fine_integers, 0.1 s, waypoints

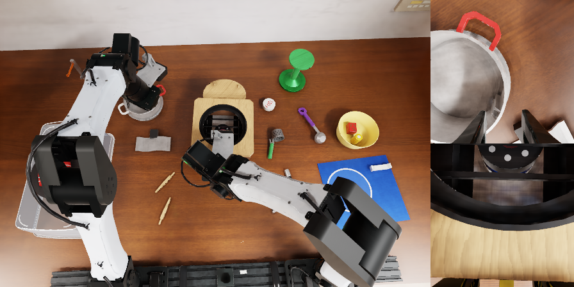R 302 -1 43, 48 -3 -87, -6 -100 0, 40. L 483 200 94, 23 -13 -96, -51 -86 0, 27. Camera 67 26 796, 36 -1 -93, -4 -100 0
30171,-113,4289,30258,-858,7828,4015,48335,19983,9447,29385,-8034,3969,2706

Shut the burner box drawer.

28871,168,6096,30126,-1093,7883,3956,47771,19769,7274,29370,-8012,3913,2602
